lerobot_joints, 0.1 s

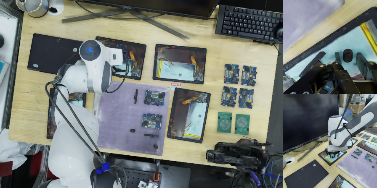R joints 30 41 -16 -101 15 141 42, 633 171 21, 0 -1 -100, 60 80 -1, 33. Camera 522 1 1103, -1 0 -100, 13 -99 0
{"j1.pos": 29.8, "j2.pos": 41.0, "j3.pos": -15.5, "j4.pos": -101.2, "j5.pos": 15.3, "j6.pos": 140.7, "j7.pos": 41.9, "grip.pos": 37}

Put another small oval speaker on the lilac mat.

{"j1.pos": 29.8, "j2.pos": 41.0, "j3.pos": -15.5, "j4.pos": -101.2, "j5.pos": 15.2, "j6.pos": 140.7, "j7.pos": 41.9, "grip.pos": 34}
